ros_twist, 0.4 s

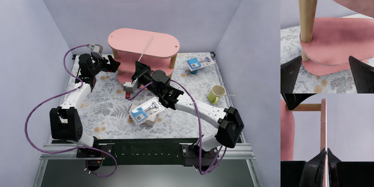R 345 48 361, 71 70 0, 0 0 100, 3. L 460 198 255, 84 -52 -17, -47 -84 26, 91. Camera -172 16 949, 51 2 -86, 0 -100 -2

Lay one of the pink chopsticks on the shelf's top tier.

right_twist: {linear: {x: 0.000, y: 0.001, z: -0.001}, angular: {x: 0.00, y: 0.00, z: 0.00}}
right_gripper: {position: 0.000}
left_twist: {linear: {x: 0.000, y: 0.000, z: 0.000}, angular: {x: 0.00, y: 0.00, z: 0.00}}
left_gripper: {position: 0.091}
